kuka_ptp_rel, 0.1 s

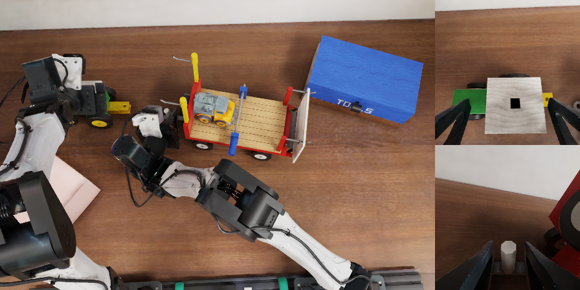R joints 57 152 101 22 70 12, 447 138 48, 95 -27 -18, -22 -94 26, 35. L joints 13 104 70 -16 9 12, 469 330 127, 66 -2 -75, -3 -100 -1, 89. Camera 23 28 898, 36 -2 -93, -4 -100 0

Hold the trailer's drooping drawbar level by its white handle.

R: GRIP(29.8)
L: PTP_REL {A1 0.04, A2 -0.06, A3 -0.04, A4 0.00, A5 0.02, A6 0.01}
L: GRIP(89.7)
